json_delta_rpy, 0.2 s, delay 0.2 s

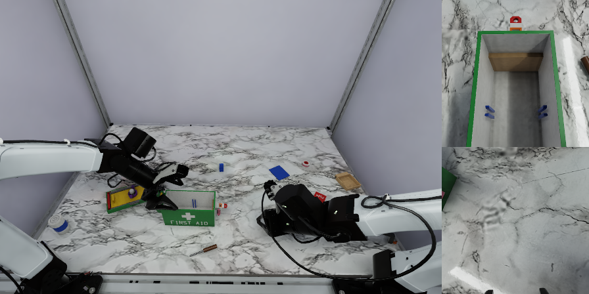R 176 -134 63, 48 47 -74, 36 -87 -32, 28. L 228 128 111, -1 -71 -71, -100 2 -1, 87. Camera -175 -1 643, 76 0 -65, 1 -100 1

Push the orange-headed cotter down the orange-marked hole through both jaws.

{"right": {"position": {"x": -4.2, "y": -12.1, "z": 3.0}, "rotation": {"roll": -2.4, "pitch": 3.7, "yaw": -7.0}}}
